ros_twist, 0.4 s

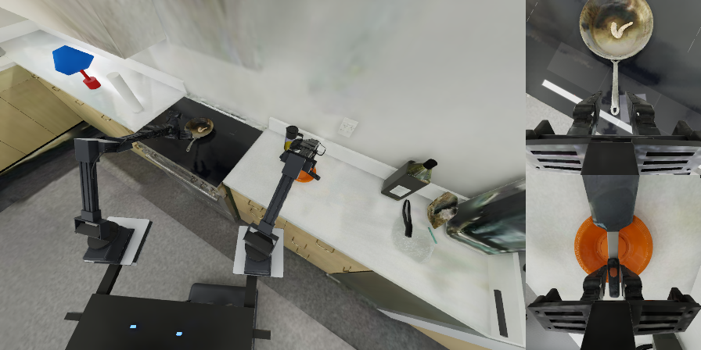R 475 -530 73, 0 0 -100, 81 -58 0, 24. L 611 213 122, 51 1 -86, 1 -100 0, 44. Camera -101 -314 938, 51 3 -86, 7 -100 0

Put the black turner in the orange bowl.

right_twist: {linear: {x: 0.002, y: 0.001, z: 0.000}, angular: {x: -0.01, y: 0.00, z: 0.00}}
right_gripper: {position: 0.046}
left_twist: {linear: {x: 0.000, y: 0.000, z: 0.000}, angular: {x: 0.00, y: 0.00, z: 0.00}}
left_gripper: {position: 0.044}
